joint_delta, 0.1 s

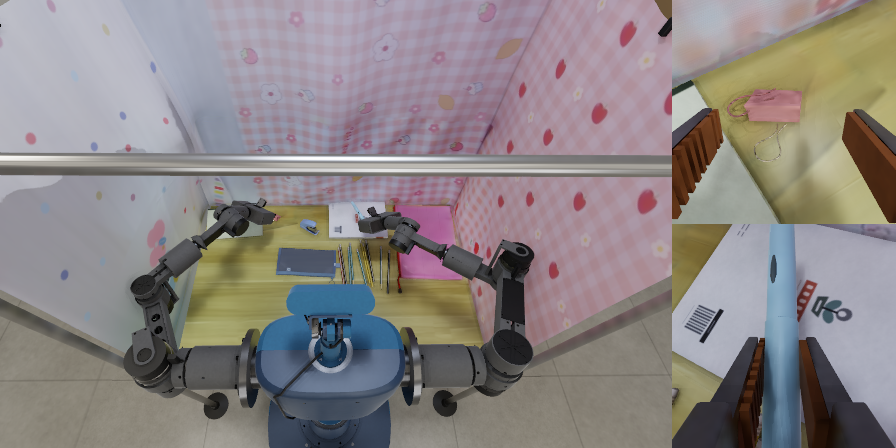R joints -6 68 -74 -117 -43 -141, 592 -139 88, 55 40 -73, 44 -89 -15, 14. L joints 0 63 -64 -80 46 -13, 637 250 83, 56 -32 -77, -47 -88 2, 54. Camera -172 3 1196, 56 -2 -83, -1 -100 2

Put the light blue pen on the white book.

R490485527506487385486 L528524535526475514499
